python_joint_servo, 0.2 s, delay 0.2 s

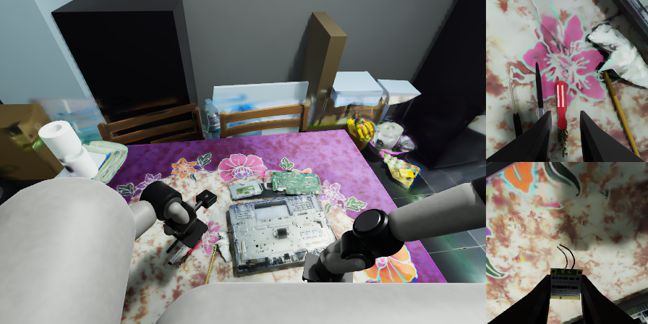R joints -63 41 -114 -102 -33 -2 -39, 241 -121 65, -18 6 -98, 33 94 -1, 26. L joints 2 52 -26 -124 35 72 0, 383 196 61, 16 -12 -98, -57 -82 1, 24. Torso joints 720. Base. Camera 66 58 695, 69 0 -72, 0 -100 0
right.servo_j([-1.100, 0.719, -1.990, -1.787, -0.576, -0.030, -0.689])
right.gripper.move(0.026)
left.servo_j([0.035, 0.904, -0.447, -2.163, 0.606, 1.249, 0.008])
left.gripper.move(0.024)
torso.move(0.720)
base.move(0.000, 0.000, 0.000)

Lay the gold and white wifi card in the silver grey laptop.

right.servo_j([-1.072, 0.734, -1.875, -1.680, -0.455, -0.056, -0.691])
right.gripper.move(0.014)
left.servo_j([-0.070, 0.867, -0.567, -2.102, 0.526, 1.267, -0.055])
